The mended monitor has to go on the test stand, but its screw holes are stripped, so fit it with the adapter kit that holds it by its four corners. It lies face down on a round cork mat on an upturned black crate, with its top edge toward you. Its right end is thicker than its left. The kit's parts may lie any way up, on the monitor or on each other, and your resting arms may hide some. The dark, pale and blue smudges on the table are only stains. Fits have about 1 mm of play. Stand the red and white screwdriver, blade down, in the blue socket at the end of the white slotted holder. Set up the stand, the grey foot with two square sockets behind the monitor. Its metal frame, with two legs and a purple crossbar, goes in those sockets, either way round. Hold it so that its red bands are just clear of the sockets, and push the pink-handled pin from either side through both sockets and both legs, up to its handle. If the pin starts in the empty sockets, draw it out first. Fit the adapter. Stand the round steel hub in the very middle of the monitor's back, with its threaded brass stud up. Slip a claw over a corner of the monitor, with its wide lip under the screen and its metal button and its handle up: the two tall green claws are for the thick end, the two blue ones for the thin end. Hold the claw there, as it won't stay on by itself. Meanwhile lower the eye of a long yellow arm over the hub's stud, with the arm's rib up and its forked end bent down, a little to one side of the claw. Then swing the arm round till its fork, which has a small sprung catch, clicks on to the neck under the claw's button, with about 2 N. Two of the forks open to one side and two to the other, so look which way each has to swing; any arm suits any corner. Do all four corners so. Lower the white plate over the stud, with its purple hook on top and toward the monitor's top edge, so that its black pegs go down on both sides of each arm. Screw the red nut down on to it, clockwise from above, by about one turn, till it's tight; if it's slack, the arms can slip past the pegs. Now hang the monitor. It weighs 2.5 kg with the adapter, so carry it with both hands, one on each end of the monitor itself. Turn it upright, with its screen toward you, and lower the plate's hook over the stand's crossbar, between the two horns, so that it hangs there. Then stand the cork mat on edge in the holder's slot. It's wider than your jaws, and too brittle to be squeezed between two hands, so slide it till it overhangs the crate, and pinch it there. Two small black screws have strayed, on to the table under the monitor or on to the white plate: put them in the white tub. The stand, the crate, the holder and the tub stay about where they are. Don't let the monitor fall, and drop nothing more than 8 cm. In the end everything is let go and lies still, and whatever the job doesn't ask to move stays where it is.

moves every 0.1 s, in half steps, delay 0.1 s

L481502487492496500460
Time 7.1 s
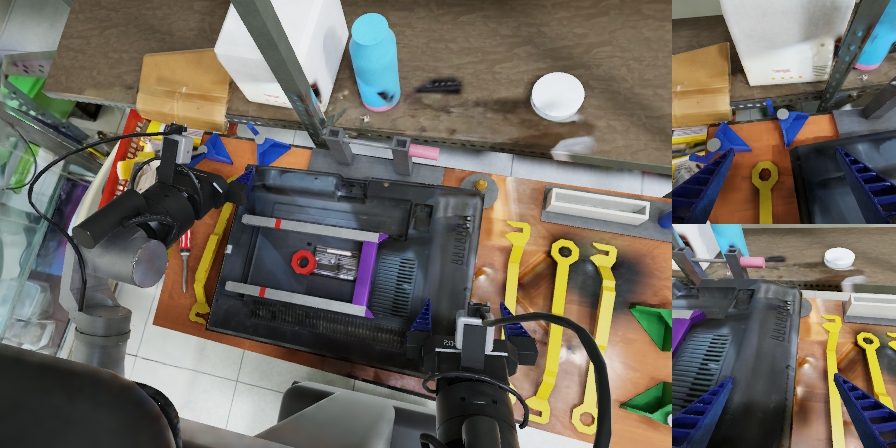C572 R512678266503558581600504494104e506613147 L413680332526561575594501467104e381642217

L462506472484490503460
L445504465478486505460
L443506459476486503475e442486510
L456500472484490503487e433484513
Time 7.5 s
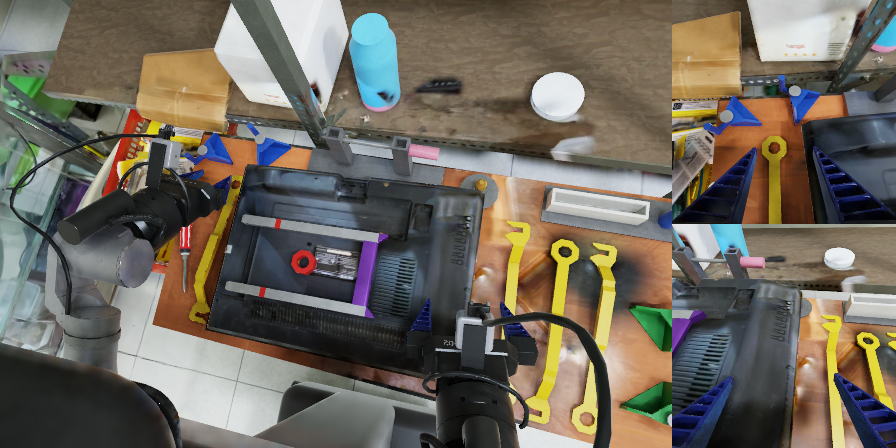C572 R512678266503558581600504494104e506613147 L405682326519571568597498475054e379642217

L458510467483492505500
L455518457478488505500
L454514466482488503500
L458520465482488503500e466488500
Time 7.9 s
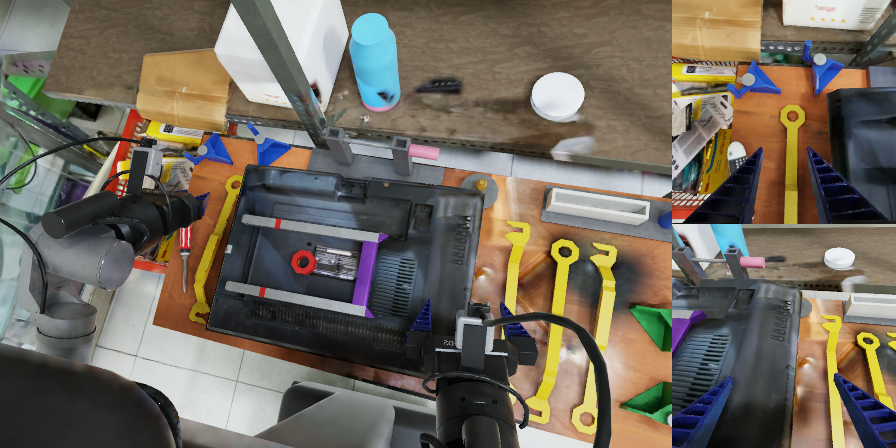C572 R512678266503558581600504494104e506613147 L395685318512580559598498483046e370640218

L455530457480488504500e464486499
L457532457480490504500
L460534458482488502500
L463532463484490503500
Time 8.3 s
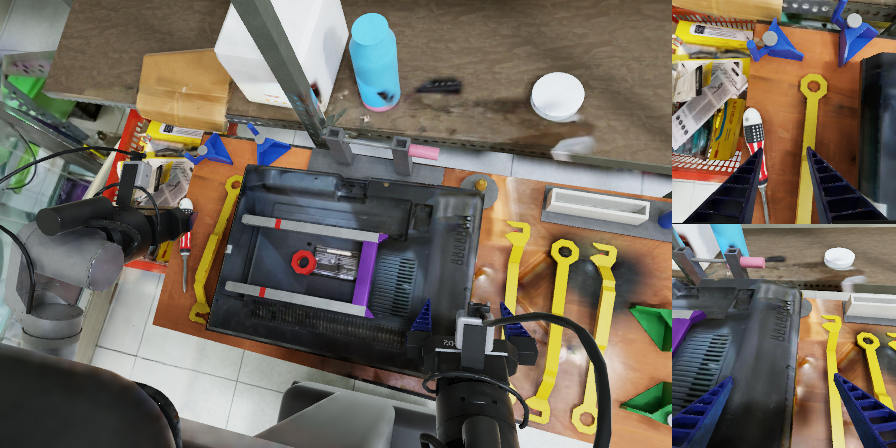C572 R512678266503558581600504494104e506613147 L387690310506587548600498491046e366638218

L468530466486492502500
L475524474488492502500
L482516483492494502500
L486512488494496502500
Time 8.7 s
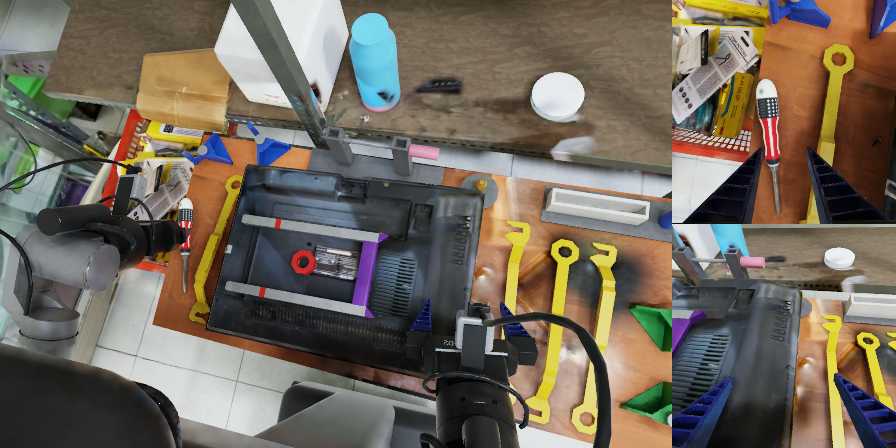C572 R512678266503558581600504494104e506613147 L381695304502592540600499497046e365637216

L487512485494496502500e487494500
L487512485494496502500e487494500
L490512488
L491510490496498499500
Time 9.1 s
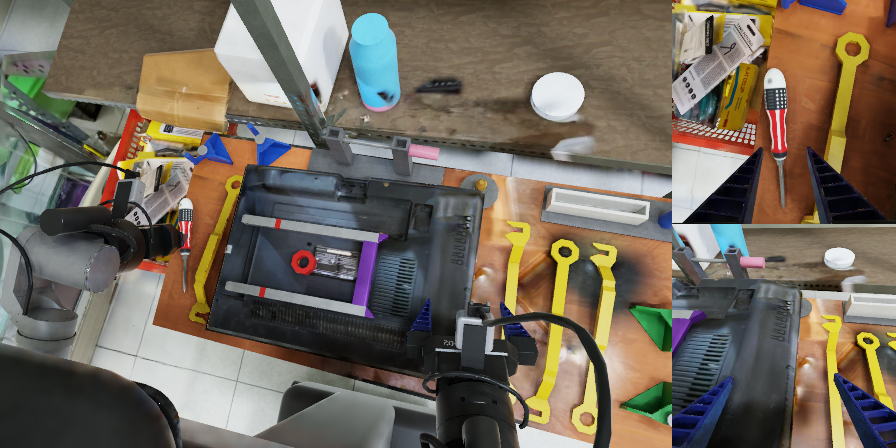C572 R512678266503558581600504494104e506613147 L379697302500593537600500499046e363636216

L490510488494498500500
L489508491494498502500
L492506494
L496502499
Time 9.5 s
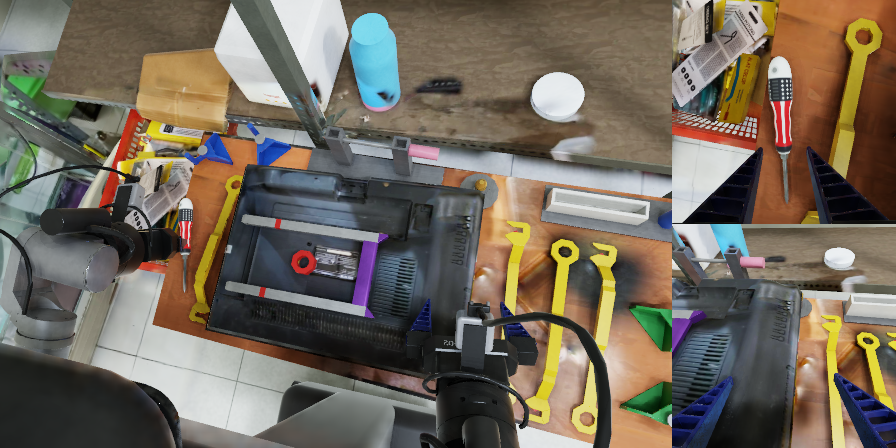C572 R512678266503558581600504494104e506613147 L377699300500594534600500500046e363636216

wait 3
L497516505500498500500
L497530511
L502534512497498499500
L503530510
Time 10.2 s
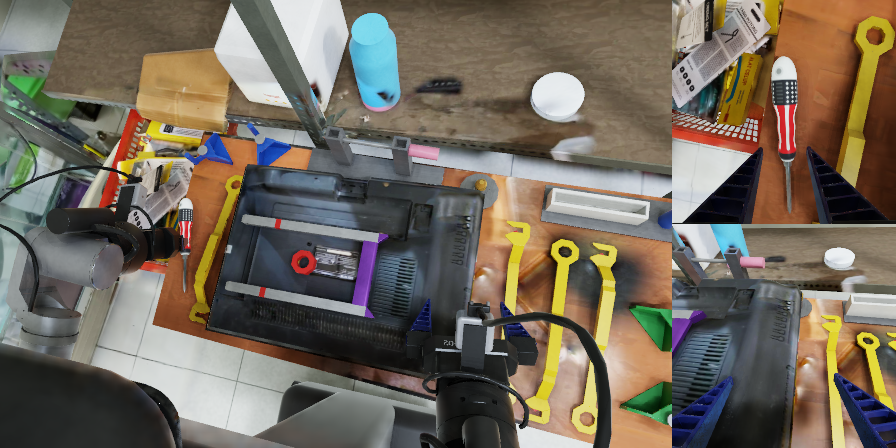C572 R512678266503558581600504494104e506613147 L376703301499594534600501502046e364637217

L503524510
L502516506500498500500
L502512506
L504514505
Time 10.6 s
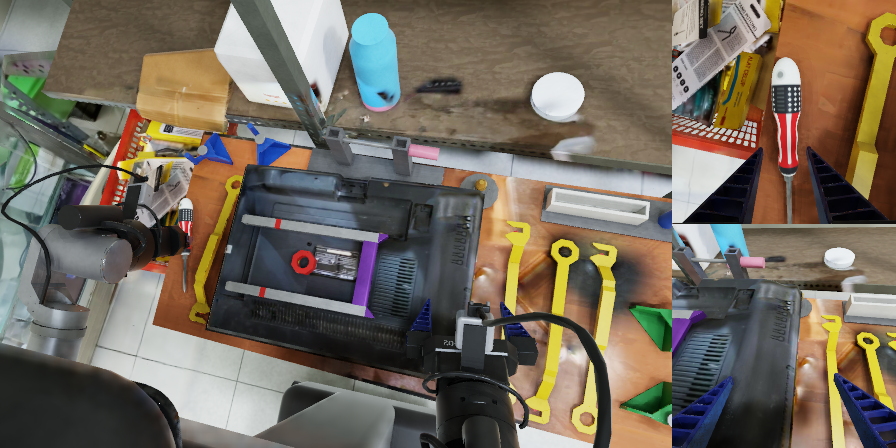C572 R512678266503558581600504494104e506613147 L376708303498594533600501503046e365637219

L504514505
L504514505
L504514505
L503510503
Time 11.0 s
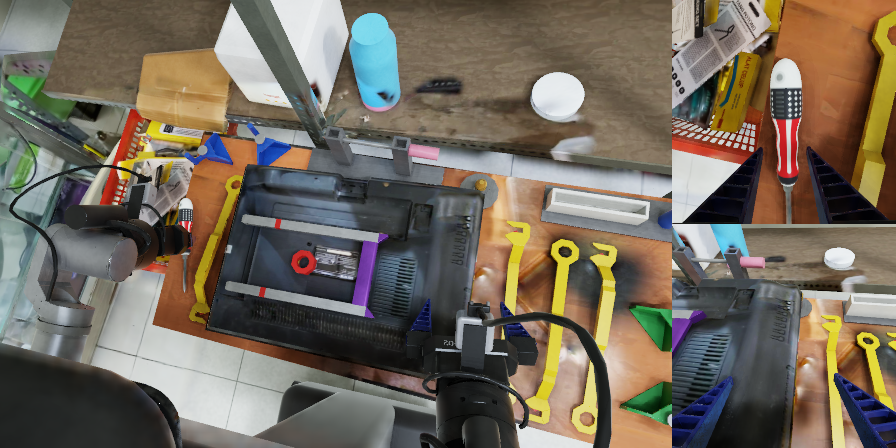C572 R512678266503558581600504494104e506613147 L376710304498594533600500503046e366638219

L503504501
Le494498506
hold
hold
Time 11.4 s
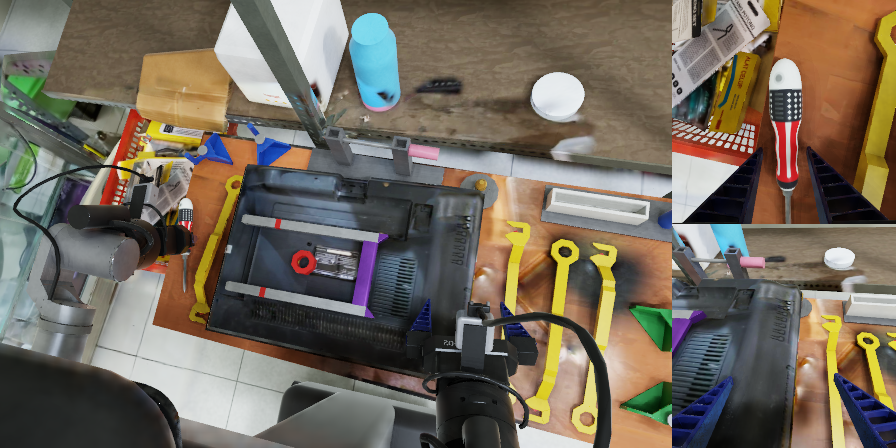C572 R512678266503558581600504494104e506613147 L376711304499594533600500503046e365638220

hold
hold
R500500500500500500460 L501500502500498500460
R500500500500500500460 L501500502500498500460
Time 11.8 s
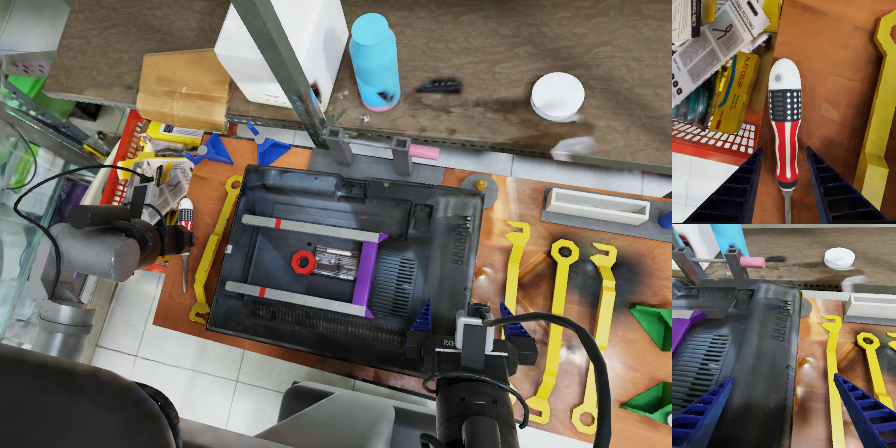C572 R512678266503558581600504494097e506613147 L376711304499594533600500503039e365638220

R500500500500500500465 L500500500498500501470
R500500500500500500484 L499502498498500501482
R500500500500500500495 L499502498500500500482
L499502498500500500482
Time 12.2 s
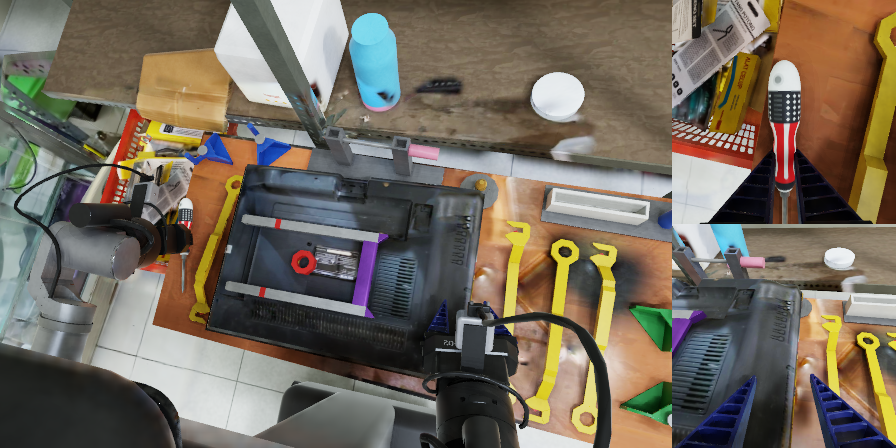C572 R512678266503558581600504494056e507613147 L377711304498594533600501503019e365638220

hold
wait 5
R502500512501496510500 L499472498
R503500524500494519500 L501444497
R506498534500492521500 L517426514505508496490
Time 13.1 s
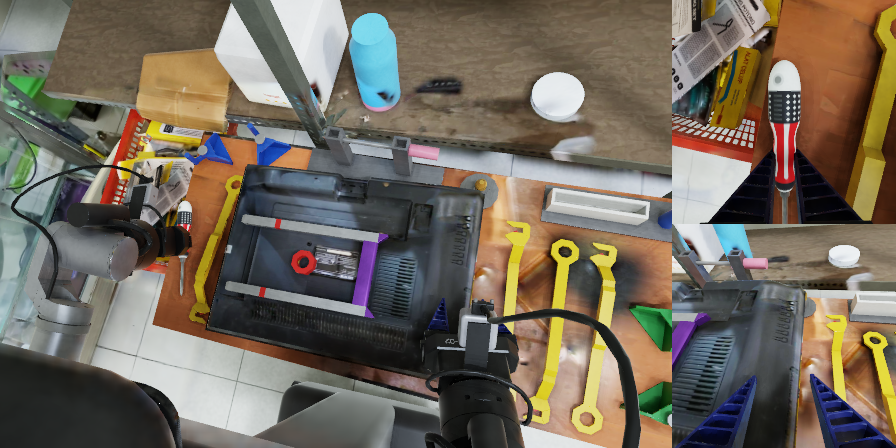C572 R512678267498559581599510496056e512614148 L377709303498595531600501504019e364637220

R503496537501492525500 L534430516508514493490
R505498530500492521500 L532444515509514495490
R494490533498492520500 L540450515508518493490
R479482540494492523500 L550450514508522491490
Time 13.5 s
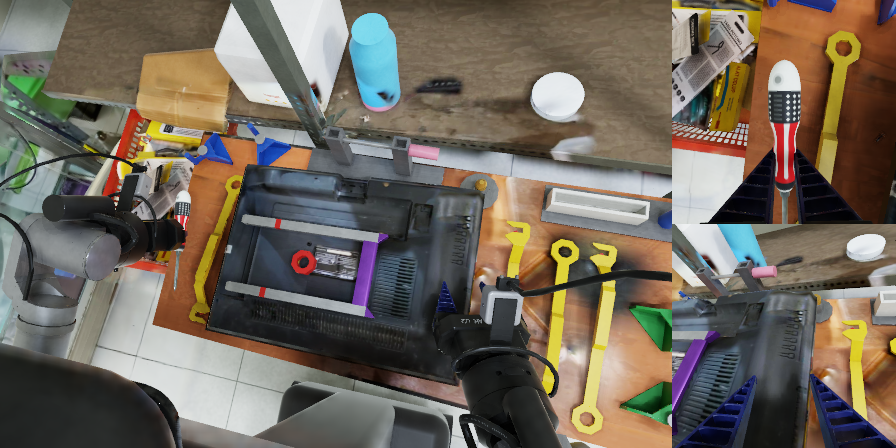C572 R511677273483557580596527501056e529615155 L383697304505594534600497495019e362636221

R478480538497494518500 L549454516510520493490
R472474538495494516500 L548458514510522493490
R460470540490492522500 L554456512510524491490
R457462545493492519500 L553456515510522491490
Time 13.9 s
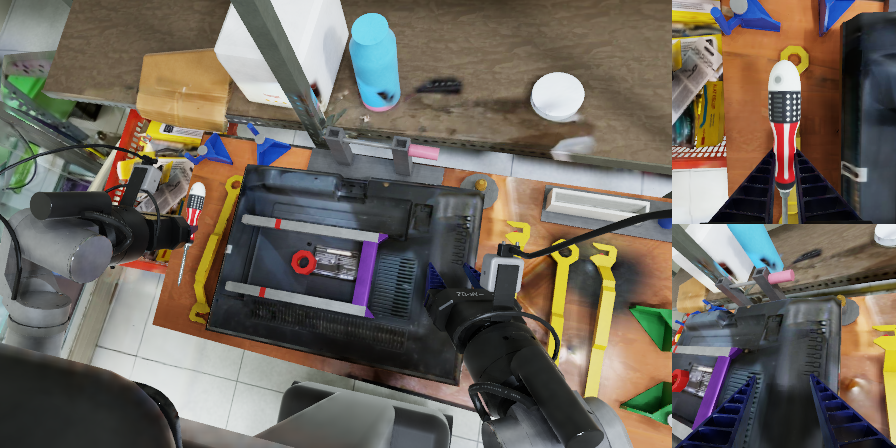C572 R505673281470558576591542503056e539618166 L393689305516592536597491479019e361636223

R450458549490492522500 L567450515510526491490
R438448557486492529500 L580442515512532490490
R446450555489492526500 L581446517513530490490
R454458546491494524500 L569454514512524490490
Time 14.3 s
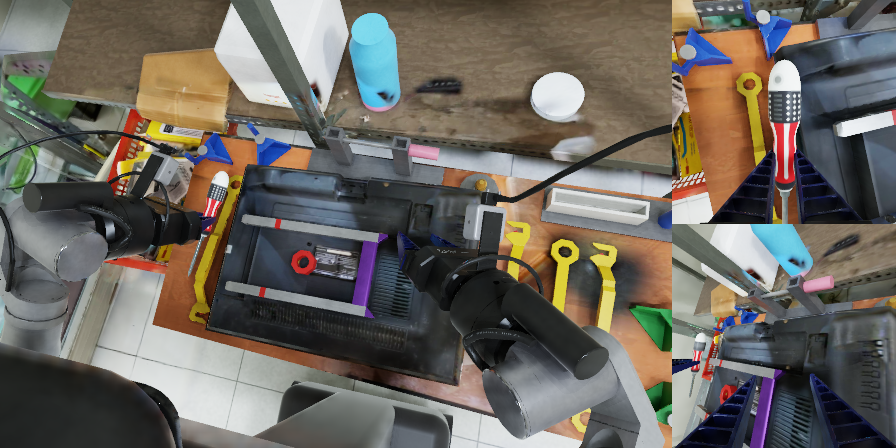C572 R494664291455557569581559503056e545623181 L407680306530588536590486460019e361635227

R459468538489496520500 L562460512512522490490
R461466537491498519500 L562460512512522492490e497496530
R461466535489498520500 L567460513512522492490e500494534
R461466535489498520500 L569458512512522490490
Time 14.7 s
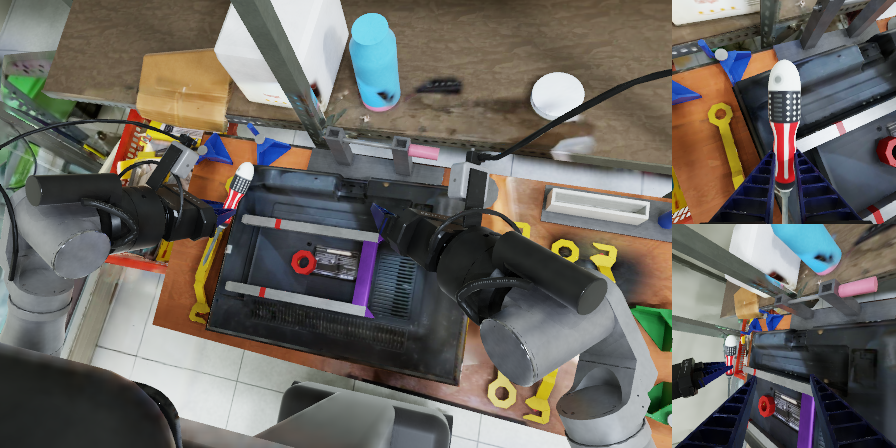C572 R485656299445554563570571500056e546626195 L420674308541584536582484445019e361635233

R468472531493498517500 L568460510512522490490
R474478525493498513500 L571460512512522490490
R477482522493500513500 L571462512510522491490
R485488513496500508500 L570466510512522492490
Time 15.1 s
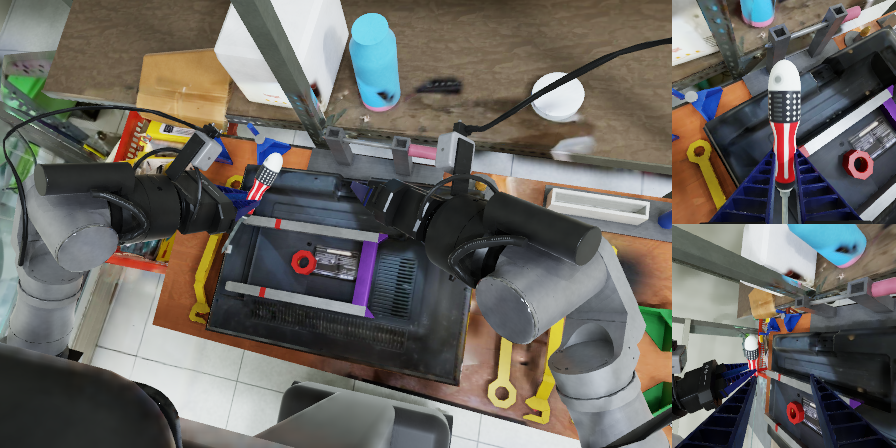C572 R479651304438551560561579496056e545628205 L433667309551579534571483431019e364635239

R497498503 L572468509512522492490
L571470505512520492490
L568480504513518494490
L562492497513518496490
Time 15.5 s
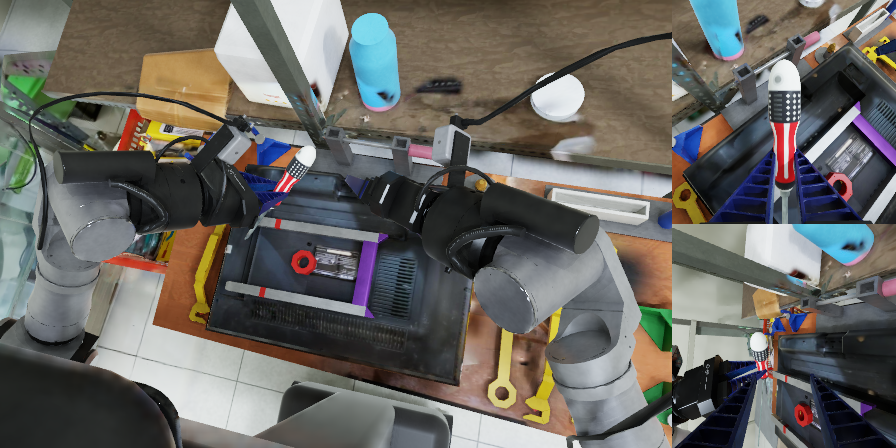C572 R478650305437550559559580495056e544628207 L447662309560574531559486420019e369636245

L553496496511514496490
L544494499509510495490
L530492501507508496490
L521496502506506498490
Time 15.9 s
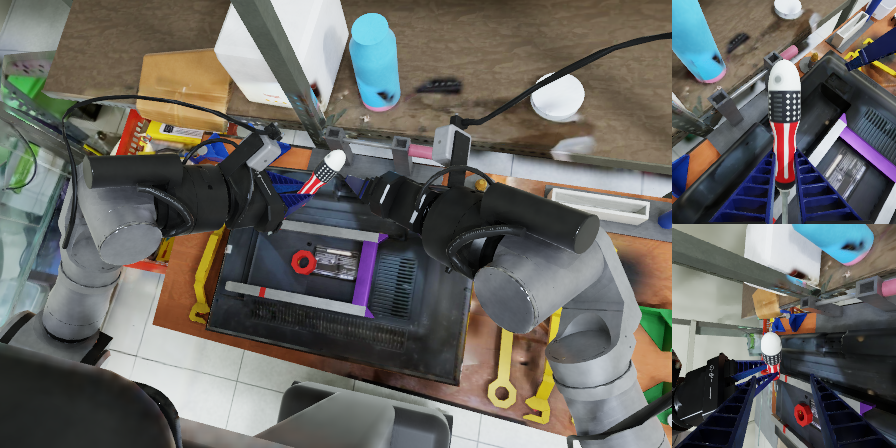C572 R478650305437550559559580495056e544628207 L457662308564571529551490414019e372637246

L523496501506506498490
L523494501506506498490
L520494502506504498490
L515494502506504498490
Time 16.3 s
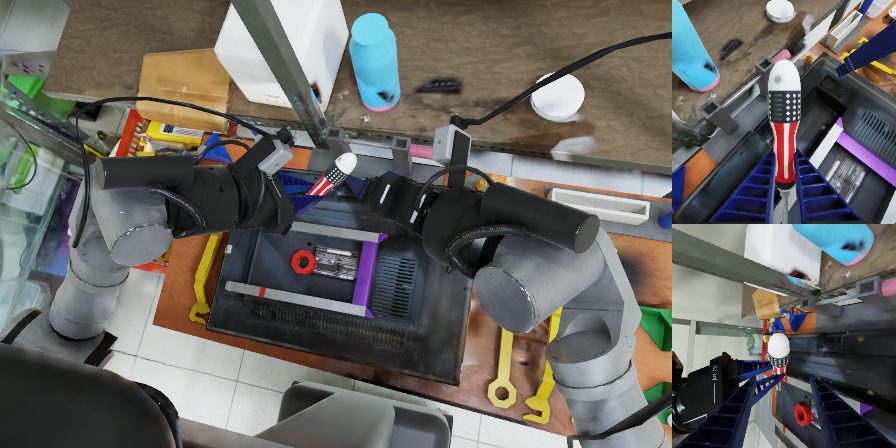C572 R478650305437550559560580495056e544628207 L461663308565570529547492412019e374637247

L515494502505504496490
L516494503
L515496502504502499490
L511494501
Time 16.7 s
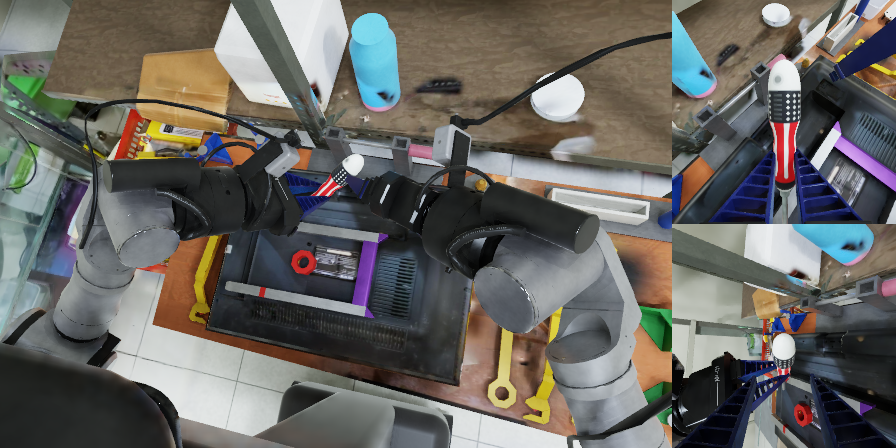C572 R478650305437550559560580495056e544628207 L463663307566569529545493411019e375637247

L508492504
L506492505
L506492505
L504492505
L504490505
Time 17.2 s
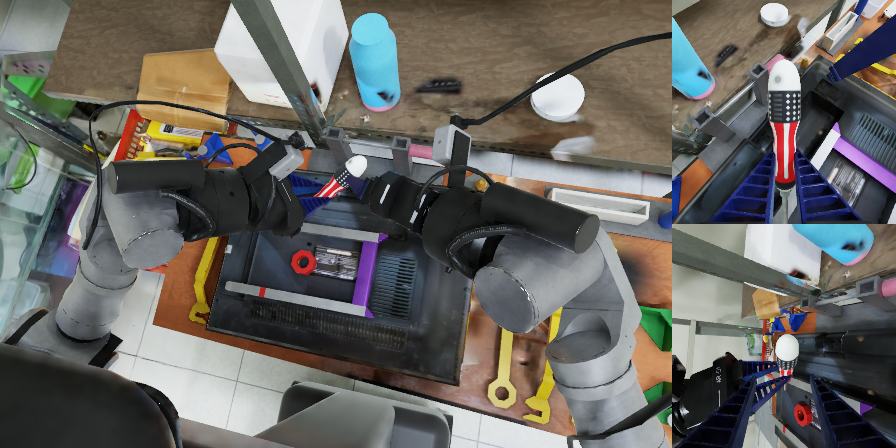C572 R478650305437550559560580495056e544628207 L464663307566569529545494411019e375637247

L503494503
L501496502
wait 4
R488512508
R476524518501502504500
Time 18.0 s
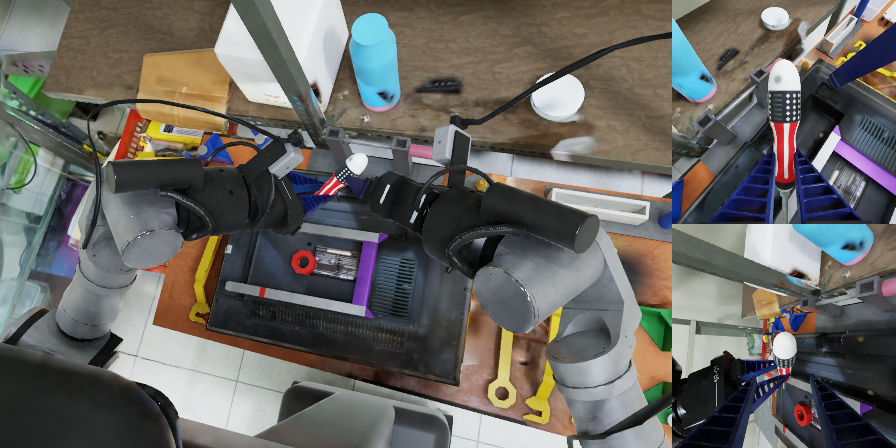C572 R477650306437551559560580495056e544628207 L464662308567568529545494411019e375637247

R481516514
R487514510
R484512515
R483514514
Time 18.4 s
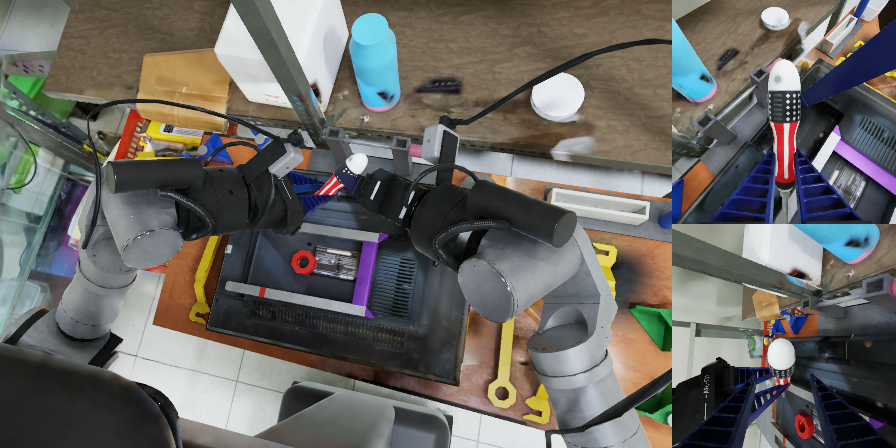C572 R474654309437549560558581495056e541630209 L464662308567568529545494411019e375637247

R488508510
R490506509
R490506509
R492506507
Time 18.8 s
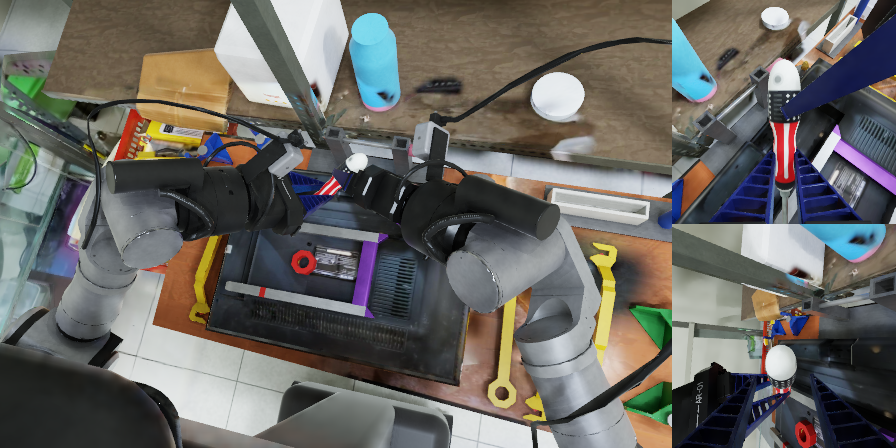C572 R471656311437549559558581495056e539631211 L464662308567568529545494411019e375637247

R492506507
R492504509
R492504509
R495502506
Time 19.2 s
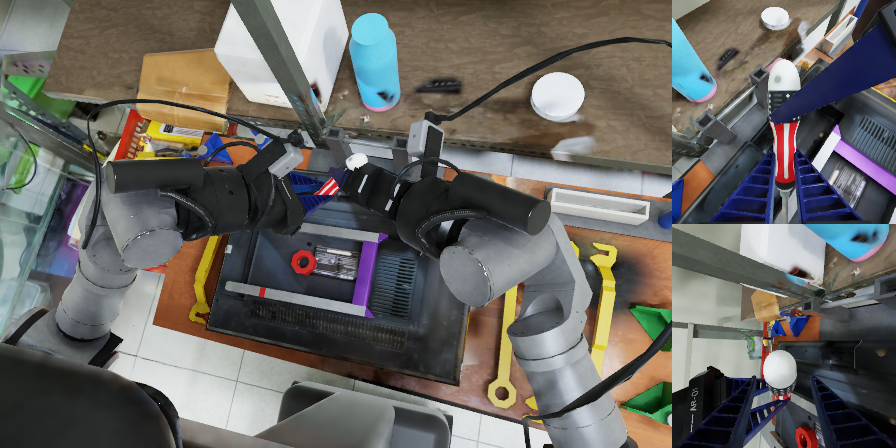C572 R470657312437549559558581495056e538632212 L464662308567568529545494411019e375637247

hold
hold
hold
hold
R498500501498500501460
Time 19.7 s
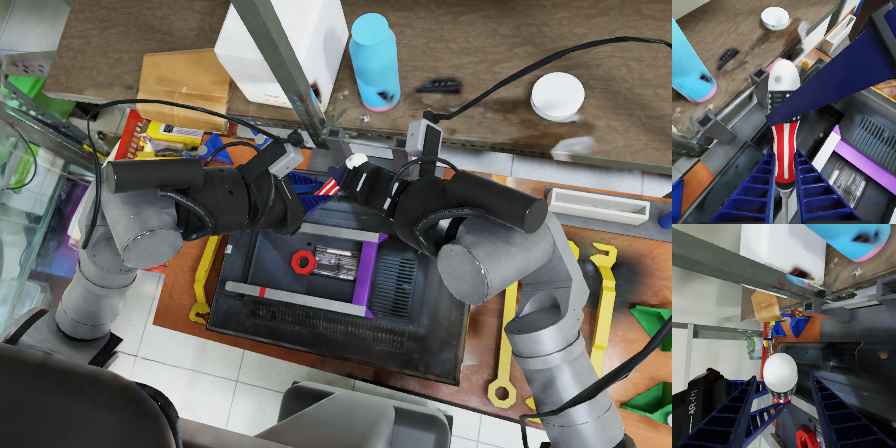C572 R470657312437549560558581495056e537632213 L464662308567568529545494411019e375637247

R500500500498500501460
R499500498500500500460
R499502498500500500472
R499502498500500500472
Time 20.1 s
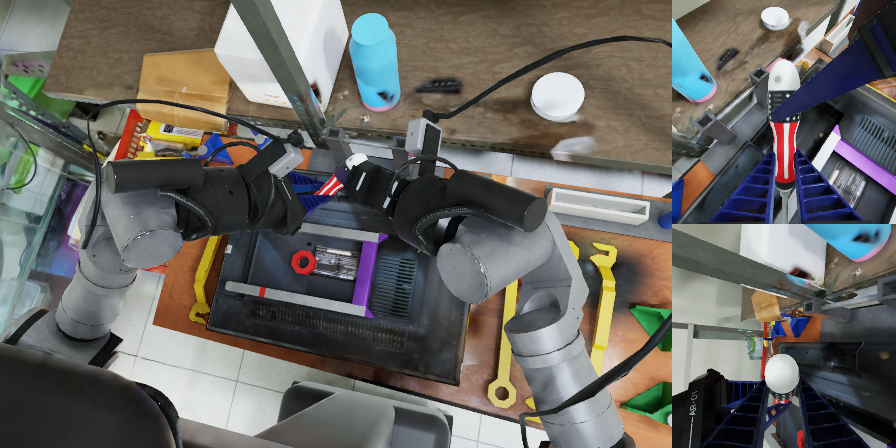C572 R469657313436549560558581495029e537632213 L464662308567568529545494411019e375637247

R499500498498500501472
hold
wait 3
L501498502500500500523
L501498502500500500523
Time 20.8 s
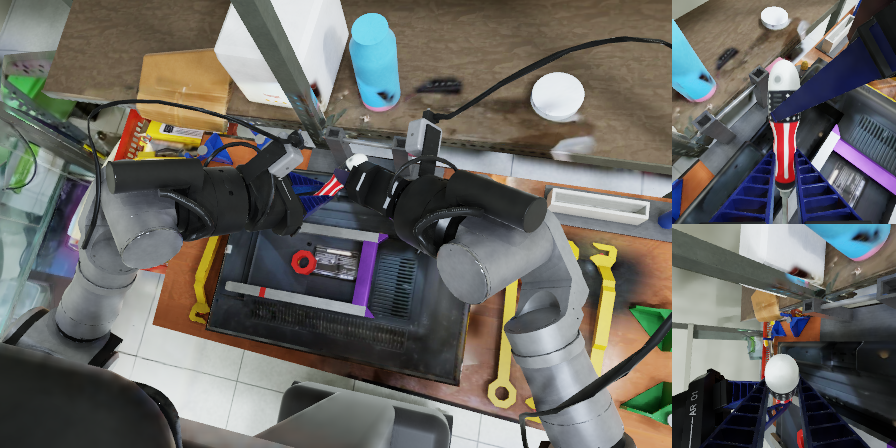C572 R469657312436550559558581494029e537632213 L464662307567568529545494411021e375637247

L500500500500500500518
hold
hold
hold
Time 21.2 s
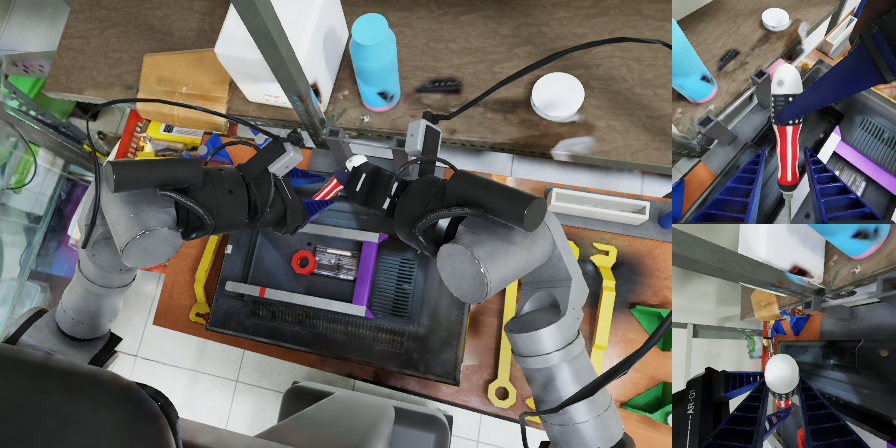C572 R469657312436550559558581494029e537632213 L464662308567568529545495411041e375637247

hold
L482482491
L463462482
L471464488496506508500
L491476490489512518500
L513488502486514523500
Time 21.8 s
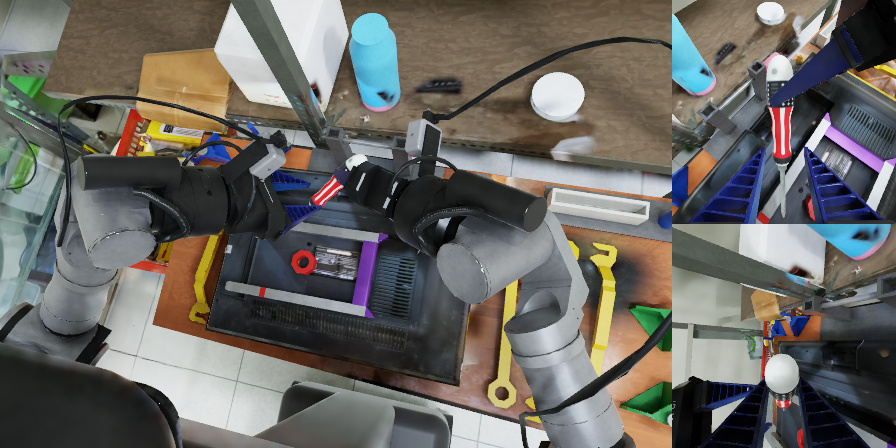C572 R469657312436550559558581494029e537632213 L459657304565572524542493410041e374635251

L527502506485516526500
R529492497497506497490 L533510506483518526500
R557484495494512494490 L531510507482518524500e544438587
R572482494493516492490 L523504506486516521500e528434575
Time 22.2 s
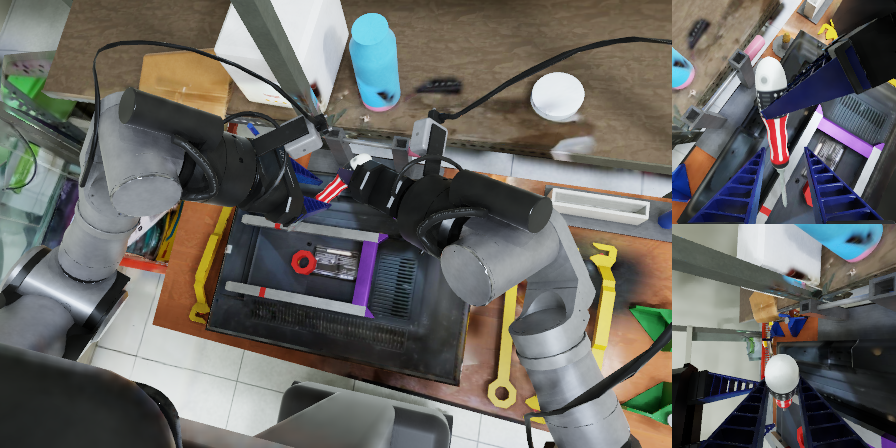C572 R473656312439551560559580491029e539631212 L465658304552585507532488406041e383627268

R569482493491516492490 L509502510492512521500
R568482491491514492490 L509500503493512519500
R571482493493514492490 L506492500493514519500e526446544
R571484493495514491490 L500488500495516518500e518438545
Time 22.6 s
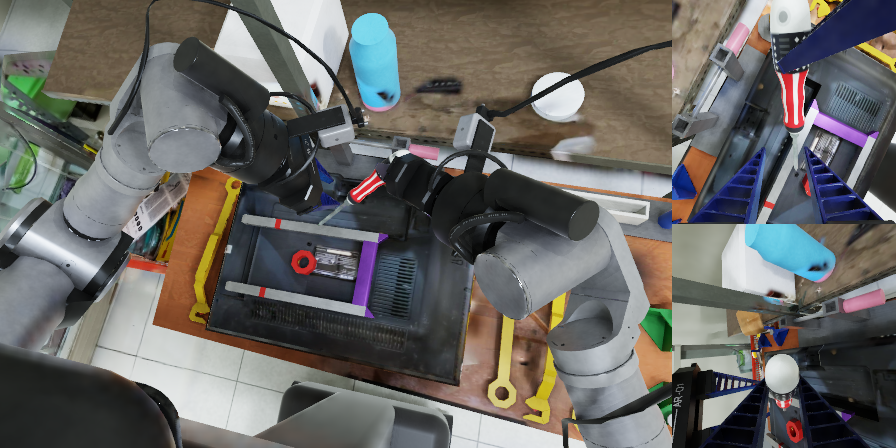C572 R488652311449558563562576479029e545627210 L467658304540592496524485404041e390617279

R571484493495514489490 L494486508500514519500
R542492493496508493490 L497492503499508511500
R542494495500506492490 L498492501499510509500
R563494493500508487490 L492490500497514516500e517446526
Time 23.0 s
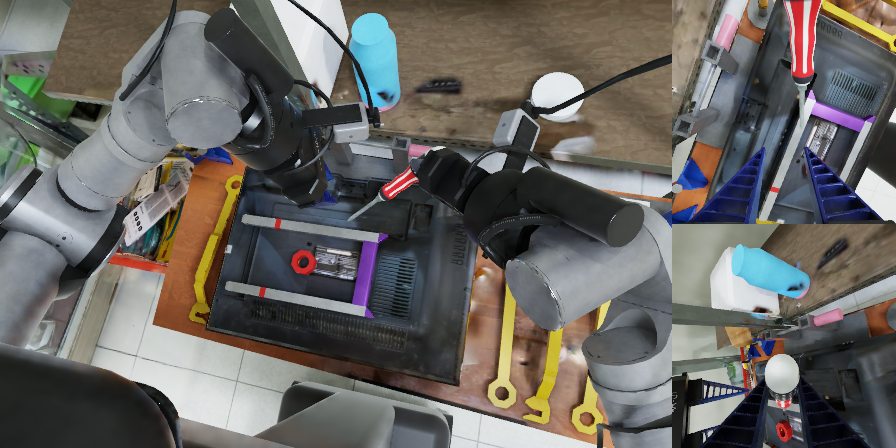C572 R499649310458563565564572473029e549624208 L466656305529595491517486403041e394607285

R575490493502510485490 L494486502497516518500e522432531
R573494492503508482490 L487488510500516519500
R574496494504508480490 L487490506500516519500
R574498494504508480490 L489490505499514517500
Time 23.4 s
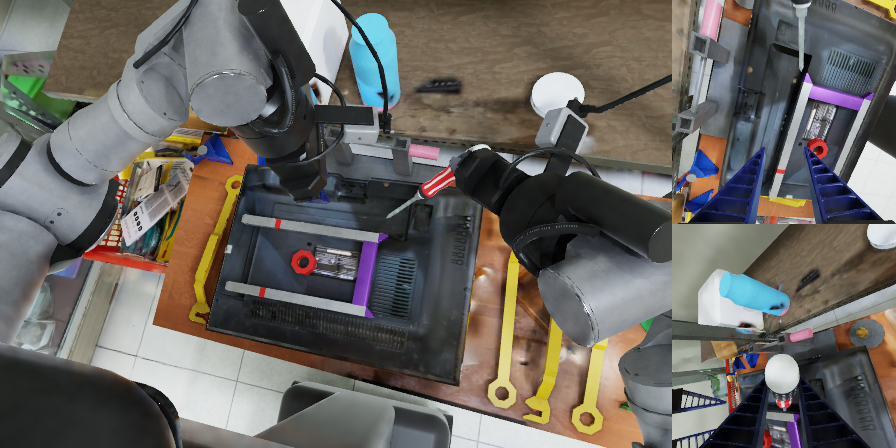C572 R514647309469566568571564470029e553620203 L464654305516598486507485401041e399598289

R573498492504506480490 L487504498501516516500e518460509
R575498493504506480490 L483518493505516515500e505466509
R575496493506506479490 L479524494509518514500
R575498493506506479490 L482536483511518509500
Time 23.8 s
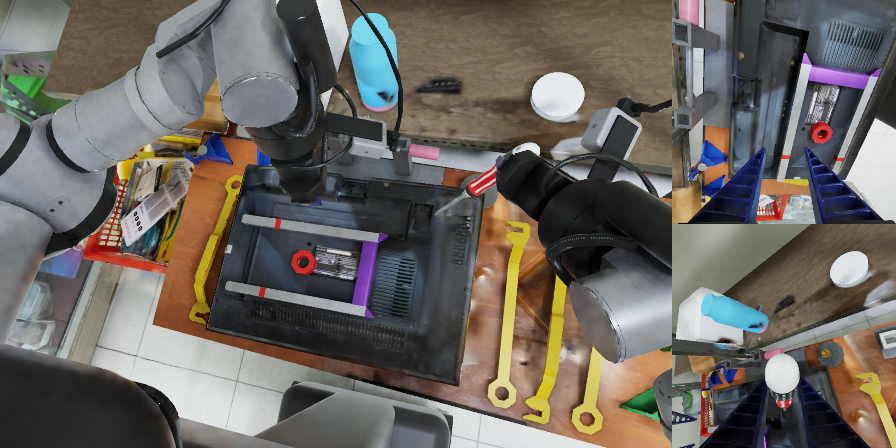C572 R529646308482567572578554469029e556616199 L461655304503599487497487401041e402592291

R575498493504506480490 L484548476514518506500
R575498493504506480490 L480556471513518507500e480498502
R575500493504508480490 L483546474510514505500e485488505
R575502491505508482490 L485536484512512505500
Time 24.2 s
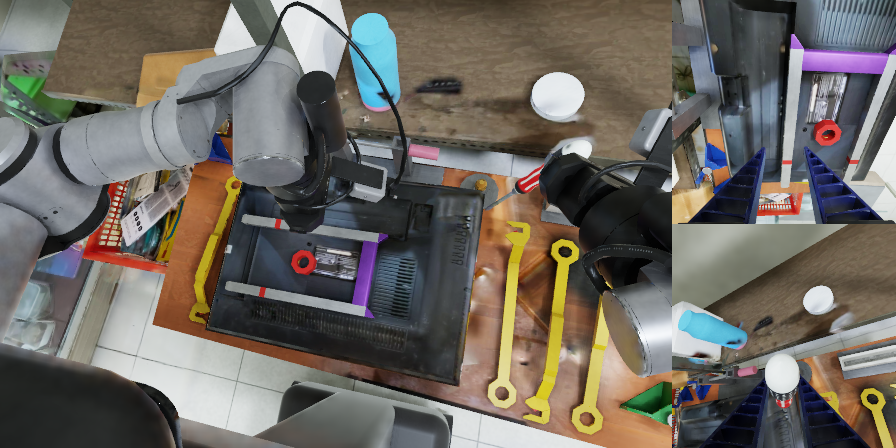C572 R544645307495565576584543468029e557613193 L458665299497600496486495401041e400594291

R575500491505508482490 L491532484511512503500
R579502490502508480490 L494520487504506501500
R577502491502508480490 L498506494e497484505
R577502491502508480490 Le500476506
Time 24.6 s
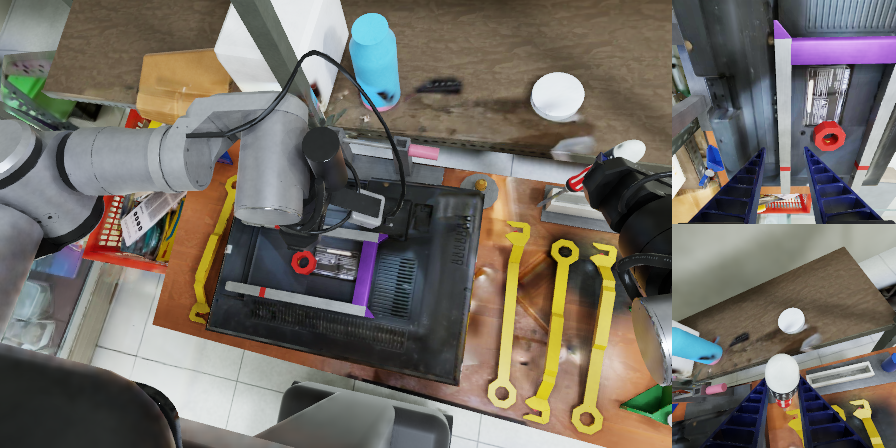C572 R559645306508562578588532465029e558612189 L456670296496600501481500402041e398594291

R575502491503508482490 L499498504
R577504491503508482490
R577504491500508481490
R546504492499506490490
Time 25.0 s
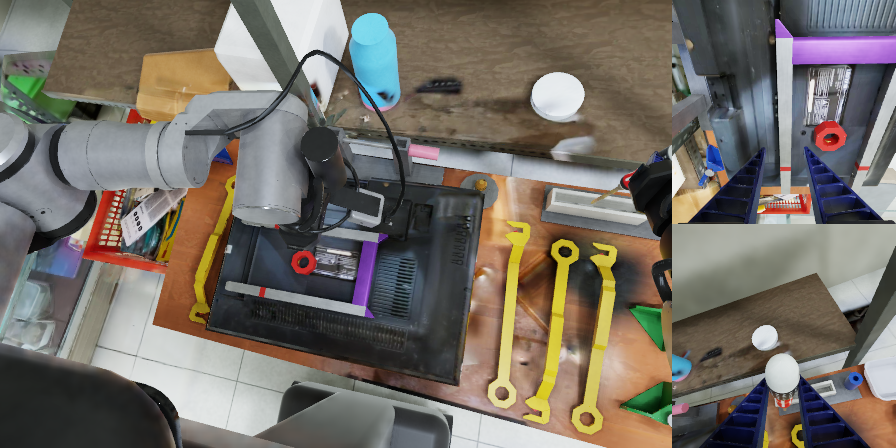C572 R574645304520558579590520462029e557611186 L456670297496600502481501402041e398592291

R546504492501506489490 Le503484503
R565504492502508485490 Le503482503
R576506489501510483490 L499498503
R570504491501508483490
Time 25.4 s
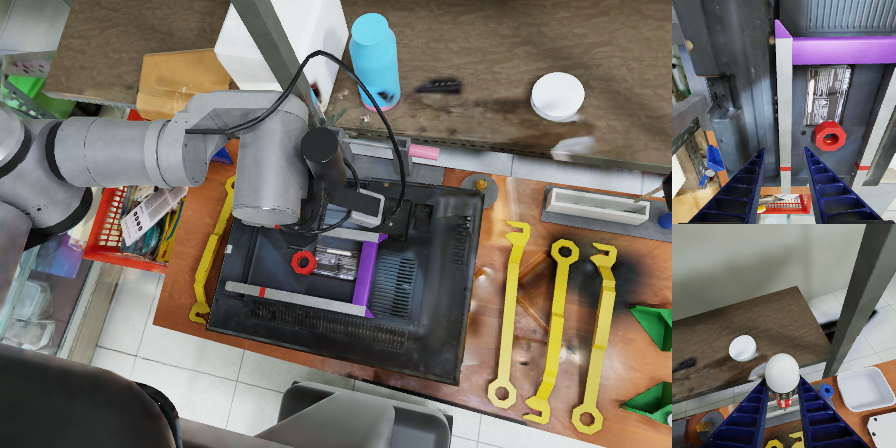C572 R586645304530555578590512458029e557611186 L456670297496600502480501402041e398590292

R560506490500508487490
R550506491501506489490
R540504494500504492490
R532504494500504494490
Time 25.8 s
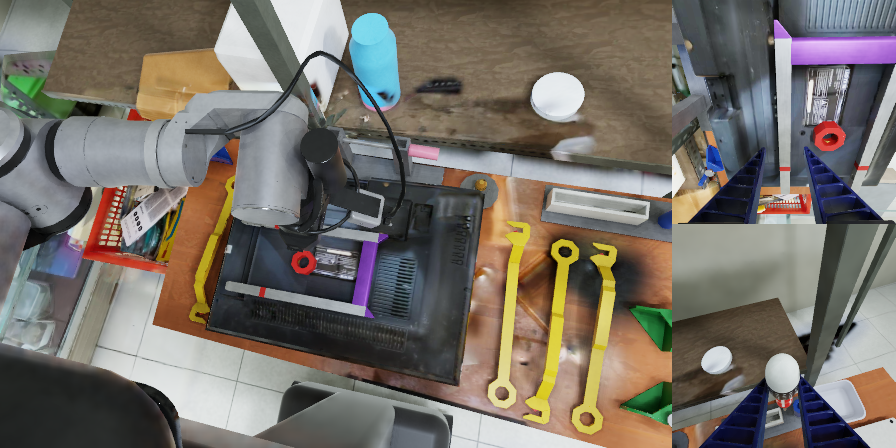C572 R597645302538551577589504454029e557612185 L456670297496600502480501402041e398590292

R520508498
R510516497
R508518498 Le503488503
R508516498497502499490 Le503486503
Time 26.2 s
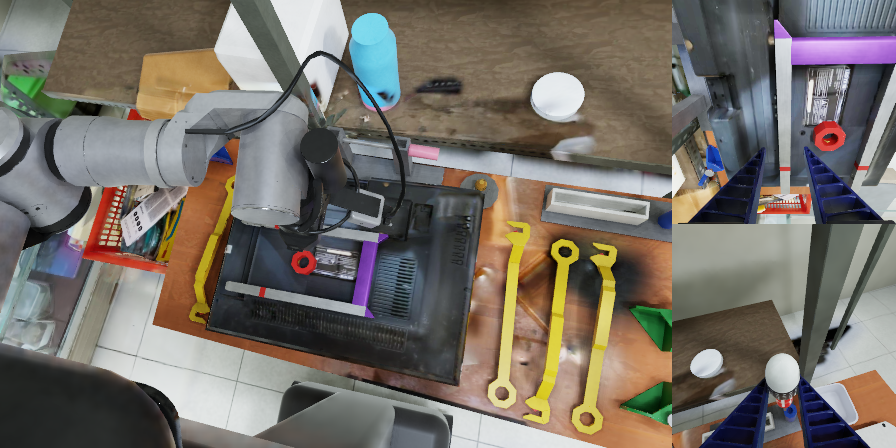C572 R600647302540550577588502453029e556612186 L456670296496600501481501402041e398589292

R505516496
R503514497
R504514499
R504514499
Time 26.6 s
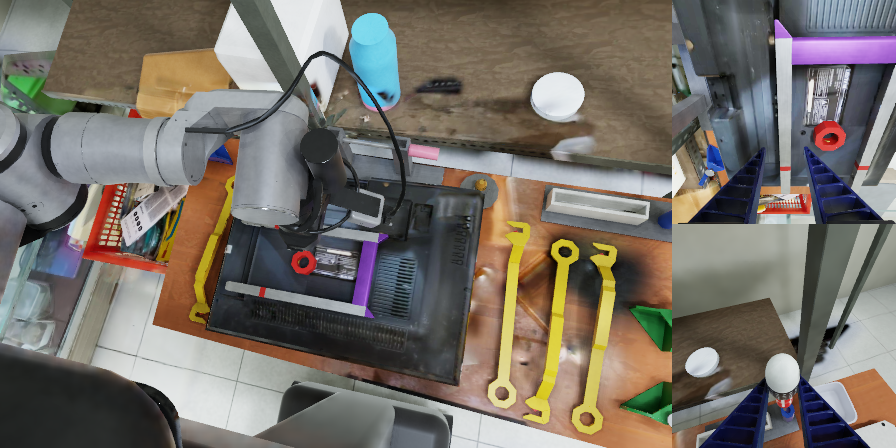C572 R601649302541550576588501452029e556613186 L456670297496600502480501402041e399588292

R503508497
R503504497
R501504497
R501504497
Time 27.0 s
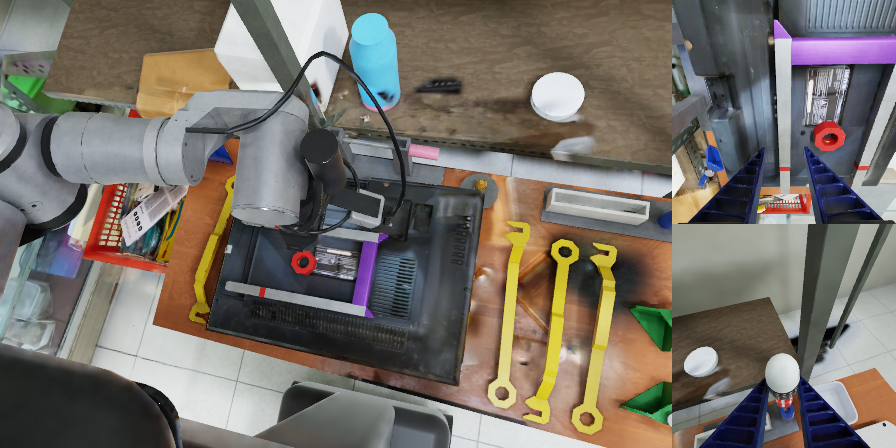C572 R601650302541550576588501452029e555614186 L456670297496600502480501402041e399588292

R501504497
R501502497
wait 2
R502508499501500496490 L499524503
R504516499502500493490 L499550503501500502500
R499522498 L496562499
R499520498 L496560499
R498524501 L496536499
